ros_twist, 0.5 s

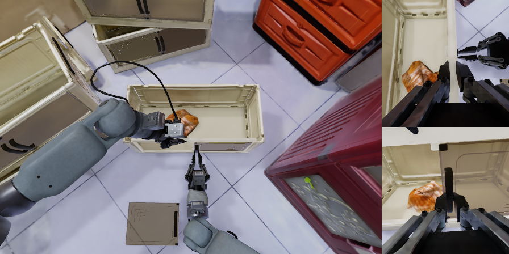R 475 -42 130, 96 9 -26, 9 -100 0, 12. L 498 3 225, 5 -57 -82, -100 -10 0, 11. Camera 323 -36 1016, 27 3 -96, 9 -100 0

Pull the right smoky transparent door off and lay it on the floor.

right_twist: {linear: {x: -0.147, y: -0.001, z: -0.017}, angular: {x: -0.04, y: 0.40, z: 0.01}}
right_gripper: {position: 0.000}
left_twist: {linear: {x: 0.001, y: 0.001, z: 0.005}, angular: {x: 0.00, y: 0.00, z: 0.00}}
left_gripper: {position: 0.040}
